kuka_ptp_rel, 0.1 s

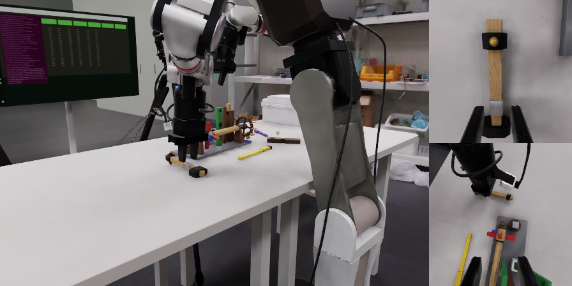R joints -66 -43 59 -107 102 -65 53, 268 35 246, -16 50 -85, 96 30 0, 42. L joints -2 41 -34 -113 -164 -69 -133, 157 238 47, 9 0 -100, 0 -100 0, 30. Camera -592 821 316, 72 -66 -24, -68 -74 0

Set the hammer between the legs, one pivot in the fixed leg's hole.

R: GRIP(42.4)
L: PTP_REL {A1 -0.17, A2 -0.52, A3 -0.26, A4 1.36, A5 -0.29, A6 0.94, A7 0.12}
L: GRIP(29.5)
